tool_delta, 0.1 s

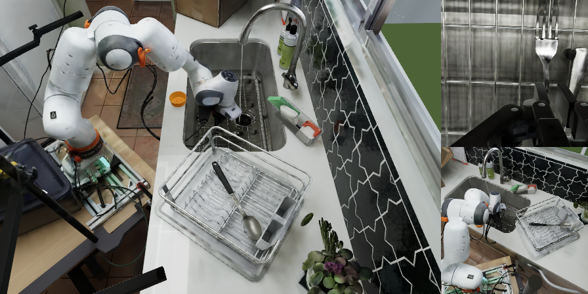R -25 1065 834, -17 98 -1, -4 0 100, 16. Camera 1127, 0 82 57, 100 0 0

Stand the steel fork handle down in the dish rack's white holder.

R502502518499499500501
